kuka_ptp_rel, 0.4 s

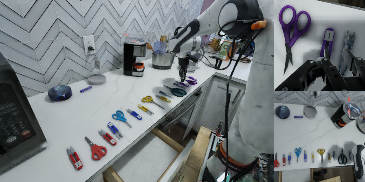R joints 2 11 -47 -118 0 121 -50, 368 -400 52, -21 -5 -98, -8 100 -4, 32. Camera 152 512 478, 48 -70 -53, -81 -59 5

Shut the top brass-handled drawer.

PTP_REL {A1 4.98, A2 -8.64, A3 2.82, A4 -6.49, A5 -10.20, A6 -2.64, A7 7.32}
GRIP(0.3)
